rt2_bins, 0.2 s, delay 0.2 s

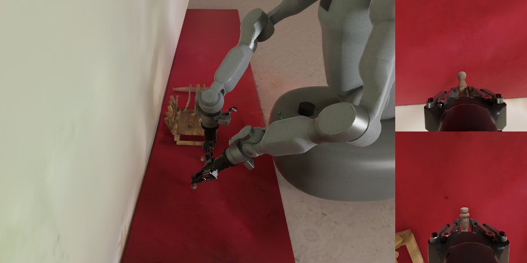R 466 12 22, 0 0 -100, 34 94 0, 20. L 525 173 56, 71 -7 -70, 8 100 -1, 20. Camera 485 1060 920, 2 -81 -58, -100 -3 0

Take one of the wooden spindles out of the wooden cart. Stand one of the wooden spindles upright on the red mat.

0 129 128 127 128 128 129 255 129 128 126 128 128 128 255
